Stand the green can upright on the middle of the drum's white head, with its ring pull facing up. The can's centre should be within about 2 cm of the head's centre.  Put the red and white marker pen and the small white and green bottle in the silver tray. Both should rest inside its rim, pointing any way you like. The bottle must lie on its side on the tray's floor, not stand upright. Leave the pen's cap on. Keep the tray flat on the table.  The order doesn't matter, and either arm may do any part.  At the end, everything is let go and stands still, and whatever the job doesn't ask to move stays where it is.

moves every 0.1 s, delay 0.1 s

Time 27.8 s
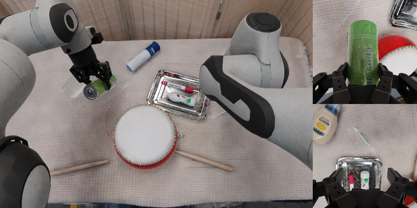C568 R555673328500600500471500404083e560558222 L450670329523587456596472495053e438572245

R503498497 L519474480485491502490
R498502499 L518475479485491502490
L520477478485491502490
L523483476484490502490
L523488475484490502490
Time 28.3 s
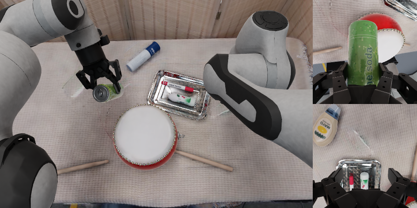C568 R557672327500600500472500404085e560557220 L461659319530573439595476518053e439573247

L524494475484491502490
L524496475485491502490
L525497474485491502490
L524497474485491502490
L522496474486491502490
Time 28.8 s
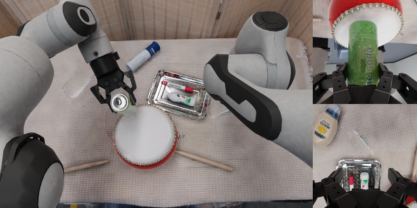C568 R557672327500600500471500404085e560557220 L475659306539555426591486539053e441574248

L520496478488492502490
L513495484492495501490
L510496488494497501490
L509496489494497501490
L506497490496497501490
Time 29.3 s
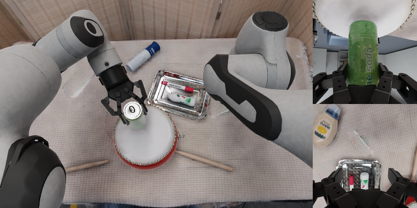C568 R557672327500600500471500404085e560557220 L484659298547543423587495549053e442574247

L504497492497498501490
L504496493497498501490
L503496494
L503497494
L503497495498499501490
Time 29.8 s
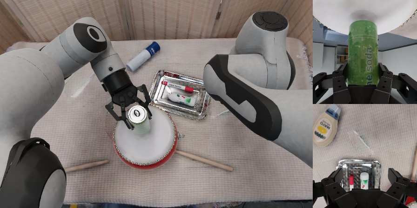C568 R557672327500600500471500404085e560557220 L486660295549539422585498552053e443573246

L504497494
L504498494498499501490
L503499494
L503498494498499500490
L502497496
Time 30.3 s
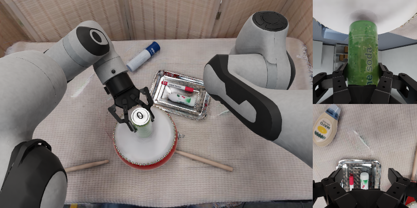C568 R557672327500600500471500404085e560557220 L489660293550538422585499553053e443573246

L500496498
L498496499
L498496499
L498496499
L499496499
L499496499
L499496499
L499496498
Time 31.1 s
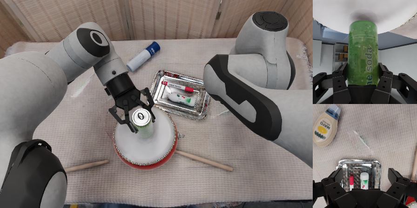C568 R557672327500600500471500404085e560557220 L489660293550537422584499554053e443573246

L499498499
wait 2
L499503499
L499506499
L499508499
L499506499
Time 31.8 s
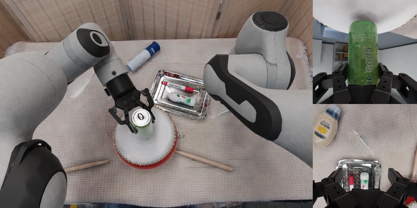C568 R557672327500600500471500404085e560557220 L489661293550537422584500554053e443573246

L499505499
L499506500
L499506500
L499507499
L499506499500500501490
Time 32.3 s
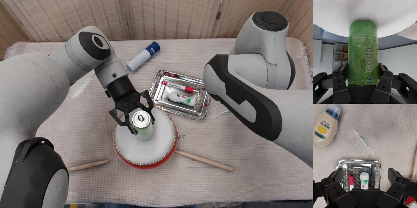C568 R557672327500600500471500404085e560557220 L489664292550537422584500554053e443574247

L499507499
L499510499
L500500500500500500490
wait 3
L500500500500500500532
L500500500500500500532
L500500500500500500532
L500500500500500500524
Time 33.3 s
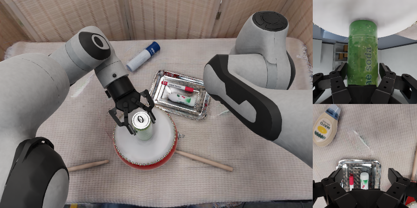C568 R557672327500600500471500404085e560557220 L489664292550536422584500554069e443574247

L496492506500500500516
L493484512500500500508
L487471520
L485466523
L486461522
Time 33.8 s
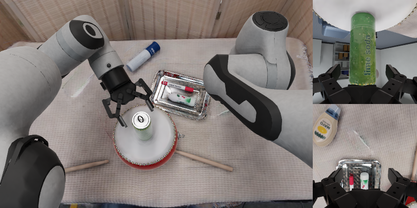C568 R557672327500600500471500404085e560557220 L484653299551536422584499554085e441574248

L488460520
L492466515
L493473513
L497489507
L500498503
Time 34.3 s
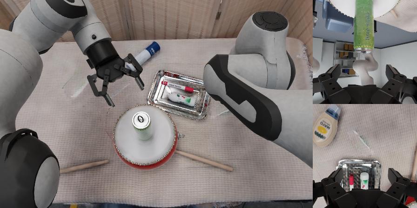C568 R557672327500600500471500404085e560557220 L480637306550537422584500554085e439576249

L501503500
L501502500
hold
hold
hold
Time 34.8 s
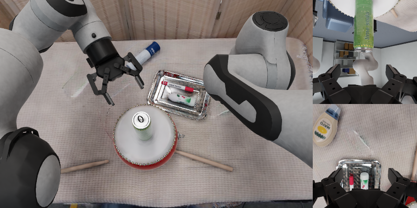C568 R557672327500600500471500404085e560557220 L480637306550536421584500554085e439576250

hold
hold
hold
hold
hold
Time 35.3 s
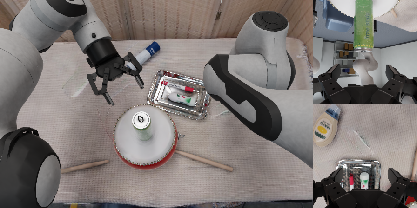C568 R557672327500600500471500404085e560557220 L480637306550536422584500554085e439576250

hold
hold
hold
hold
hold
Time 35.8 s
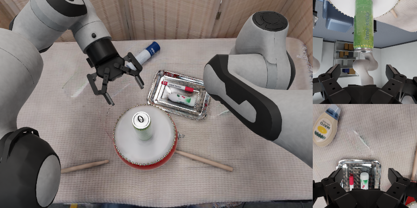C568 R557672327500600500471500404085e560557220 L480637306550536422584500554085e439576250

done
